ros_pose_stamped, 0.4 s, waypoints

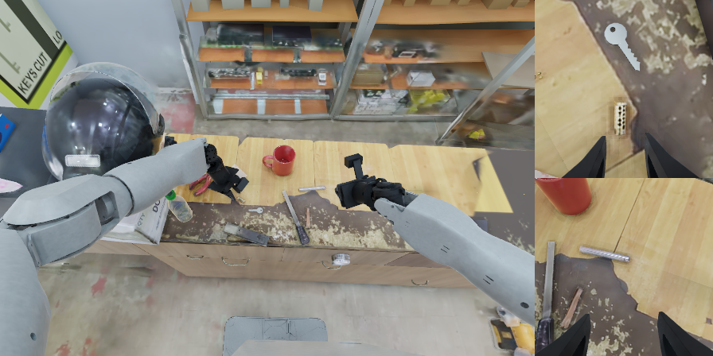R 524 -177 175, 54 20 -82, 34 -94 0, 51. L 560 173 36, -25 -40 -88, -85 52 1, 29. Base. Head 0 62. Camera 162 62 892, 48 0 -88, 2 -100 1
right_pose: {position: {x: 0.5244, y: -0.1773, z: 0.1747}, orientation: {x: -0.940, y: -0.165, z: -0.295, w: 0.053}}
right_gripper: {position: 0.0512}
left_pose: {position: {x: 0.5595, y: 0.1728, z: 0.0362}, orientation: {x: 0.475, y: -0.846, z: 0.116, w: 0.213}}
left_gripper: {position: 0.0293}
base: {forward: 0.0000, left: 0.0000, turn_left: 0.000}
head: {pan: 0.000, tilt: 1.081}

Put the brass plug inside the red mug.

right_pose: {position: {x: 0.5244, y: -0.1773, z: 0.1745}, orientation: {x: -0.939, y: -0.165, z: -0.296, w: 0.053}}
right_gripper: {position: 0.0515}
left_pose: {position: {x: 0.5598, y: 0.1582, z: 0.0309}, orientation: {x: 0.451, y: -0.858, z: 0.133, w: 0.206}}
left_gripper: {position: 0.0290}
